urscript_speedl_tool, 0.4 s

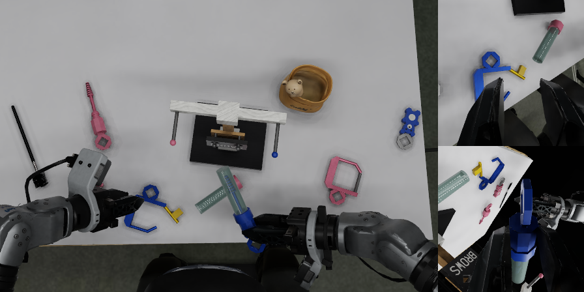R 51 887 38, -92 40 7, -37 -76 -53, 22. L -142 928 86, 60 76 26, 80 -53 -29, 31. Camera 1028, 0 98 18, 100 0 0

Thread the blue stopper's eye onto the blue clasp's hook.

speedl(in_tool([-0.001, 0.001, 0.005, 0.00, -0.01, 0.00]), a=5) # right
rq_move(255) # right
speedl(in_tool([-0.068, -0.053, 0.056, 0.97, -0.19, 0.27]), a=5) # left
rq_move(154) # left
